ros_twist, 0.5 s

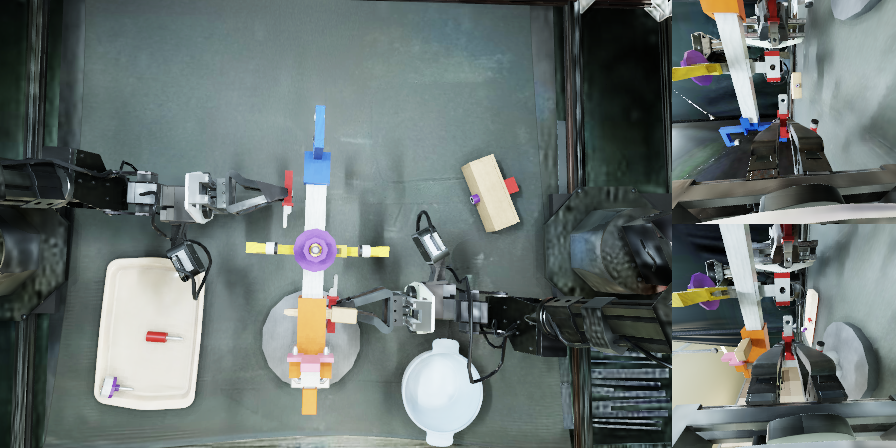R -75 -36 117, 6 100 1, -2 1 -100, 9. L 77 43 111, -4 -100 -5, 1 5 -100, 9. Camera -3 -2 699, 7 -5 -100, 0 -100 5

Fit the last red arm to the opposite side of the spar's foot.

right_twist: {linear: {x: -0.005, y: -0.002, z: -0.002}, angular: {x: -0.01, y: 0.01, z: 0.02}}
right_gripper: {position: 0.000}
left_twist: {linear: {x: 0.001, y: -0.009, z: -0.001}, angular: {x: 0.00, y: 0.00, z: -0.01}}
left_gripper: {position: 0.000}
